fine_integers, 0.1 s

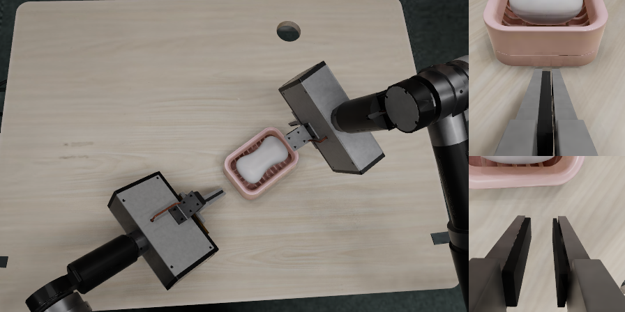R 585 -254 63, 31 15 -94, 76 55 34, 11. L 479 -112 29, 49 -69 -54, -81 -58 1, 0. Camera 343 -105 679, 30 -6 -95, -5 -100 5
58480,-25387,6307,13376,25802,4160,1131,47853,-11213,2854,21544,-11018,11799,0

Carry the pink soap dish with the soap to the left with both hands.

58468,-25883,4868,13274,25304,4935,1096,48207,-11659,2640,21495,-10998,11887,0
